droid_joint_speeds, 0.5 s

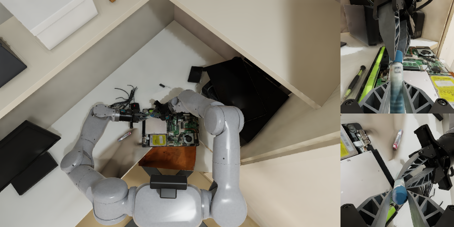R joints -163 91 110 -76 39 -42 -4, 418 102 114, -10 73 -68, 46 64 62, 20. L joints 56 -43 -37 -61 -46 -16 -72, 414 140 82, 7 -95 -30, -99 -9 6, 14. Camera 67 0 1232, 31 1 -95, 4 -100 1

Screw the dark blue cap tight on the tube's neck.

[-0.10, -0.20, 0.25, 0.00, 1.90, 0.92, 1.19, 0.82, 0.00, 0.00, 0.00, -0.01, 0.00, 0.00, 0.00, 1.00]
